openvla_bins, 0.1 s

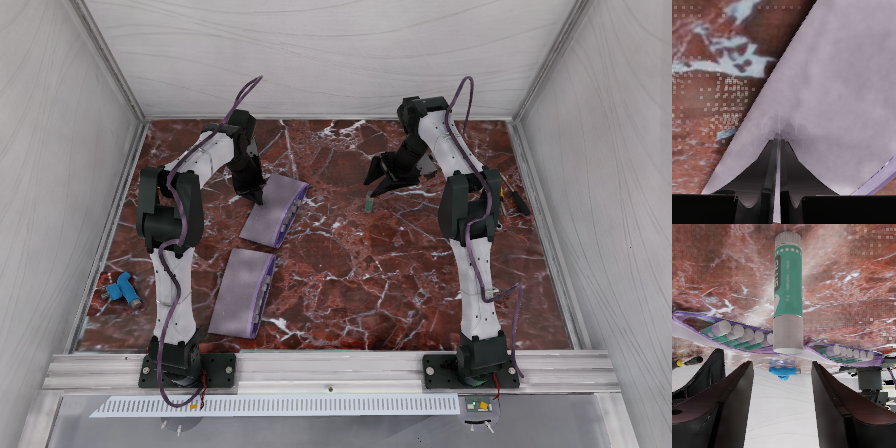R 95 -91 1032, -40 59 70, 39 80 -46, 36. L -203 -68 1086, 14 34 93, 97 -24 -6, 0. Camera 941, 1 -50 -86

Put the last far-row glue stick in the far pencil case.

128 131 131 128 128 128 103 128 128 128 128 128 128 0
